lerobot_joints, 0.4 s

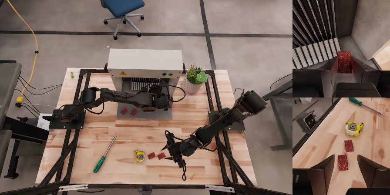R joints 35 99 38 19 12 10, -204 -102 68, -25 72 -65, 94 33 0, 42. L joints 2 132 109 -40 -46 -56, 140 -70 129, 74 -29 -61, -36 -93 0, 25. Camera -257 7 932, 41 0 -91, 1 -100 1
{"right_j1.pos": 34.9, "right_j2.pos": 98.6, "right_j3.pos": 37.8, "right_j4.pos": 19.2, "right_j5.pos": 11.6, "right_j6.pos": 9.8, "right_grip.pos": 52, "left_j1.pos": 1.9, "left_j2.pos": 132.5, "left_j3.pos": 109.0, "left_j4.pos": -39.7, "left_j5.pos": -46.3, "left_j6.pos": -55.6, "left_grip.pos": 32}

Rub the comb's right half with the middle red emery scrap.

{"right_j1.pos": 34.9, "right_j2.pos": 98.6, "right_j3.pos": 37.8, "right_j4.pos": 19.2, "right_j5.pos": 11.6, "right_j6.pos": 9.8, "right_grip.pos": 53, "left_j1.pos": 4.8, "left_j2.pos": 136.9, "left_j3.pos": 111.8, "left_j4.pos": -37.2, "left_j5.pos": -45.9, "left_j6.pos": -54.4, "left_grip.pos": 0}
